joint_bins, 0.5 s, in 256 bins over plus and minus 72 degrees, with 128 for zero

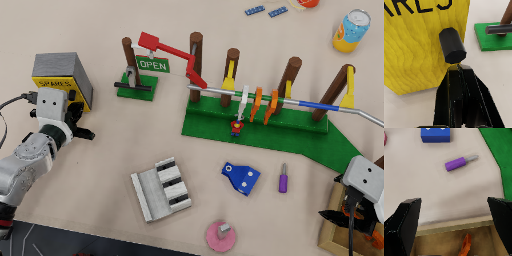R joints -80 -86 104 32 67 -17 72, 290 -262 86, 22 61 -76, 94 -34 1, 66. L joints -17 46 0 -5 -50 36 9, 382 254 56, 91 0 -42, 0 -100 1, 0. Camera 75 -59 662, 45 10 -89, 22 -97 0

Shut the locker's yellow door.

128 128 128 128 128 128 128 206 125 128 127 132 129 128 127 0
